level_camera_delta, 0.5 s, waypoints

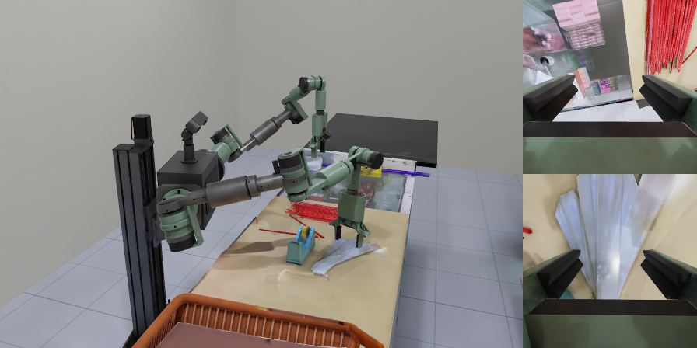R 311 797 1460, -1 100 -1, 74 0 -67, 75. L 260 640 1998, 0 100 -1, -53 -1 -85, 75. Base. Head 0 41. Camera 835, 0 34 94, 100 0 0

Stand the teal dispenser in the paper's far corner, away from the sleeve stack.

R453417507500489499501 L500500500500500500500 E500500
